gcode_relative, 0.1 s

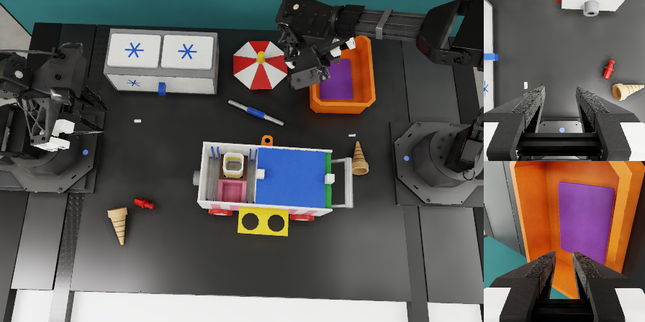R 218 -195 87, 1 -61 -79, 1 79 -61, 20. L -1 266 232, -1 -50 -86, -100 1 0, 33. Camera -219 13 791, 26 0 -97, 3 -100 1

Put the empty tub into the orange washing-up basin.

T1 G91 G1 X-10.7 Y15.2 Z11.4 A1.0 B0.1 C-0.1 S20.1
T2 G91 G1 X0.0 Y0.0 Z0.0 A0.0 B0.0 C0.0 S33.2
